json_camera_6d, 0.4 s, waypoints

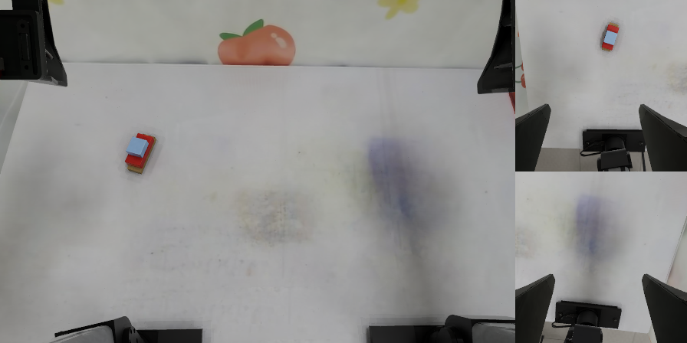R 276 -99 370, -7 -13 99, 99 -13 5, 87. L -235 -96 343, -2 -16 99, 100 0 2, 87. Camera 614, 1 -36 -93
{"right": {"position": [0.276, -0.099, 0.370], "rotation": [-0.122, -0.983, -0.141, 0.990, -0.130, 0.052], "gripper": 0.087}, "left": {"position": [-0.235, -0.096, 0.343], "rotation": [0.001, -0.987, -0.158, 1.000, -0.002, 0.019], "gripper": 0.087}}

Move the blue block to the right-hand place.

{"right": {"position": [0.154, -0.095, 0.401], "rotation": [-0.310, -0.919, -0.243, 0.923, -0.352, 0.155], "gripper": 0.087}, "left": {"position": [-0.235, -0.096, 0.343], "rotation": [0.001, -0.987, -0.158, 1.000, -0.002, 0.019], "gripper": 0.087}}
